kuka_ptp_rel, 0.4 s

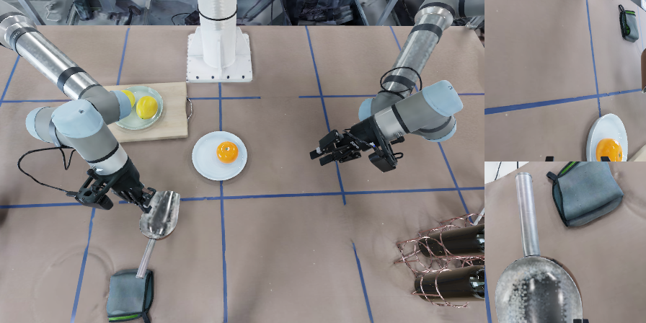R joints 46 -56 79 -55 108 84, 652 -212 108, 35 22 -91, -29 -90 -32, 3. L joints -54 -114 -75 -170 -138 -83, 551 267 169, 8 -67 -73, -9 -74 67, 46. Camera 853 4 825, -42 7 -91, 6 100 5

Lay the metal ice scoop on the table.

R: PTP_REL {A1 -7.72, A2 8.24, A3 -2.20, A4 -3.57, A5 -4.35, A6 1.00}
R: GRIP(0.1)
L: GRIP(45.8)
